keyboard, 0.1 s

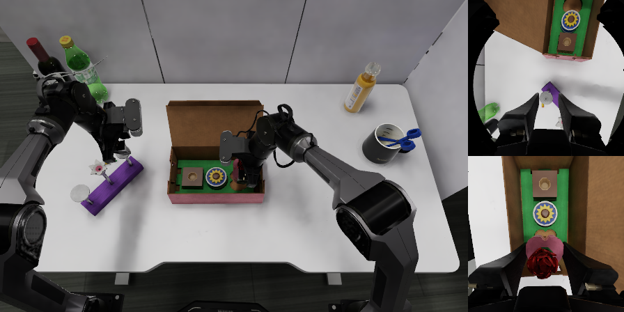R 23 763 350, -29 96 0, 4 1 100, 60. L -264 687 383, 17 98 11, 13 9 -99, 37. Camera 853, 0 89 45, 100 0 0

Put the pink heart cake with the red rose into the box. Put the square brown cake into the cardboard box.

R> f5 x4 L> a9 w1 x1
